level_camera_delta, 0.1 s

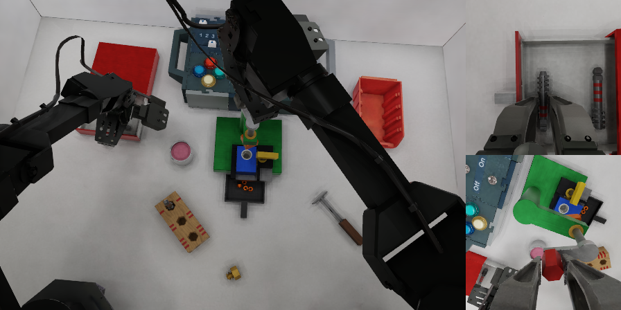R 25 504 255, 0 100 0, 35 0 -94, 20. L -279 751 306, -34 94 5, 14 0 99, 10. Camera 774, 1 96 29, 100 -1 0

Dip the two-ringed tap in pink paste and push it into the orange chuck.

R500500500500500500480 L501497500501500500490
